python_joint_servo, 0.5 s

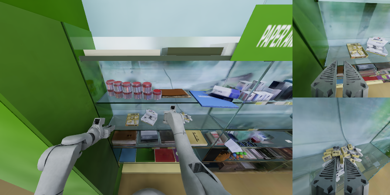R joints -38 12 -6 -99 8 -61 -48, 670 -277 53, 64 -46 -62, -42 -88 23, 31. L joints 72 8 -16 -145 -1 69 -22, 521 302 98, 81 -8 -59, -10 -99 0, 25. Base. Camera 58 25 638, 87 0 -50, -1 -100 0
right.servo_j([-0.657, 0.202, -0.097, -1.732, 0.142, -1.071, -0.830])
right.gripper.move(0.031)
left.servo_j([1.258, 0.141, -0.288, -2.528, -0.014, 1.206, -0.382])
left.gripper.move(0.025)
base.move(0.000, 0.000, 0.000)

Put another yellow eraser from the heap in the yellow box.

right.servo_j([-0.630, 0.179, -0.084, -1.677, 0.148, -1.039, -0.806])
right.gripper.move(0.003)
